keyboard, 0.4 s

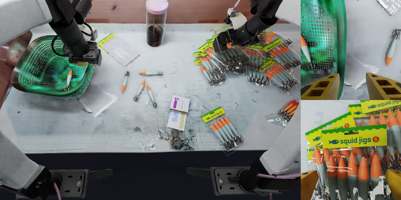R 323 454 447, -8 94 32, 96 -1 27, 94. L -216 423 332, -3 99 10, 100 3 -4, 37. Camera 550, 0 91 41, 100 0 0

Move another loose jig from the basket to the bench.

R> a1 r35 s13 k1 L> a41 f1 w6 q1 j1
